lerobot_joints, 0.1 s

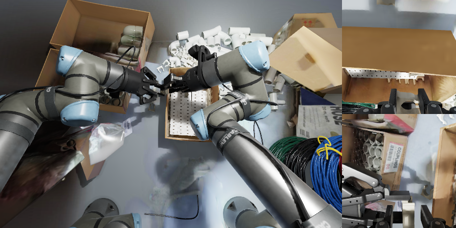R joints -62 -106 -111 -28 130 37, 519 13 188, 0 71 -71, 0 -71 -71, 40. L joints -84 -101 -111 -66 45 -80, 517 38 171, -1 -70 -71, 100 0 -1, 31. Camera 330 5 730, 17 -1 -99, -1 -100 1
{"right_j1.pos": -61.9, "right_j2.pos": -105.9, "right_j3.pos": -111.2, "right_j4.pos": -28.3, "right_j5.pos": 130.0, "right_j6.pos": 36.7, "right_grip.pos": 46, "left_j1.pos": -83.6, "left_j2.pos": -100.6, "left_j3.pos": -111.3, "left_j4.pos": -66.5, "left_j5.pos": 44.5, "left_j6.pos": -79.9, "left_grip.pos": 35}

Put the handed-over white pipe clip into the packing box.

{"right_j1.pos": -61.9, "right_j2.pos": -105.9, "right_j3.pos": -111.2, "right_j4.pos": -28.3, "right_j5.pos": 130.0, "right_j6.pos": 36.7, "right_grip.pos": 41, "left_j1.pos": -83.5, "left_j2.pos": -100.4, "left_j3.pos": -111.3, "left_j4.pos": -66.5, "left_j5.pos": 44.5, "left_j6.pos": -79.9, "left_grip.pos": 0}
